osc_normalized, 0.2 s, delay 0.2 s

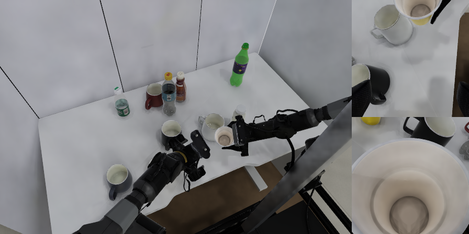R 189 -64 133, 45 59 -67, 89 -30 34, 57. L 151 92 197, 36 -56 -75, -93 -16 -33, 92. Camera -176 293 921, 54 -24 -81, -40 -92 0

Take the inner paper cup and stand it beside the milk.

[0.013, -0.153, -0.016, 0.021, 0.031, -0.153, -0.10, 0.030, 0.071, -0.038, 0.006, 0.063, 0.130, -0.86]
